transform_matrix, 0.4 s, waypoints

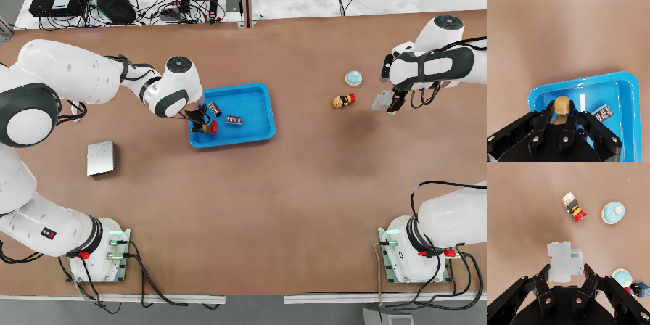R 467 -516 106, 0 0 -100, 94 -34 0, 77. L 418 192 48, 0 1 -100, 100 -6 0, 37. Camera -144 -28 1029, 38 5 -92, 0 -100 -6
right matrix: 0.339 0.941 -0.003 0.467 0.941 -0.339 -0.003 -0.516 -0.004 -0.002 -1.000 0.106; gripper: 0.077
left matrix: 0.057 0.998 0.005 0.418 0.998 -0.057 0.014 0.192 0.014 0.004 -1.000 0.048; gripper: 0.037

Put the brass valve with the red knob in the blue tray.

right matrix: 0.339 0.941 -0.003 0.467 0.941 -0.339 -0.003 -0.516 -0.004 -0.001 -1.000 0.106; gripper: 0.037
left matrix: 0.052 0.999 0.002 0.424 0.999 -0.052 -0.002 0.182 -0.002 0.002 -1.000 0.028; gripper: 0.000
